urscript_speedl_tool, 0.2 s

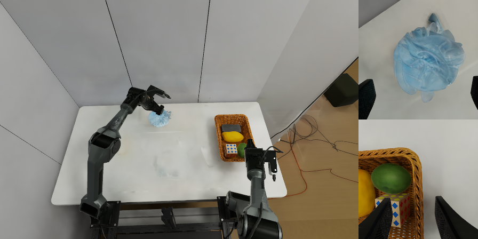R 335 855 333, 30 90 32, 2 32 -95, 44. L -148 849 623, 18 92 34, 88 1 -48, 99. Camera 1020, 0 84 54, 100 1 0

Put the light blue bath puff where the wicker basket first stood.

halt
